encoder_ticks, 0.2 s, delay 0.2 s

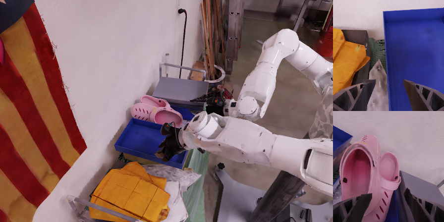R joints 29 -86 -31 -98 135 5 -79, 548 26 197, 92 -16 -35, 4 -87 49, 47. L joints -49 -46 60 -84 -137 32 14, 611 296 191, 65 -6 -75, -10 -99 0, 41. Camera 421 763 889, 24 -68 -70, -94 -33 0
2375,1065,1695,930,3589,2103,1148,47,1495,1520,2734,1093,493,2414,2206,41

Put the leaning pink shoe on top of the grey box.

2418,1036,1653,930,3633,2070,1182,48,1424,1562,2747,1058,542,2466,2162,42
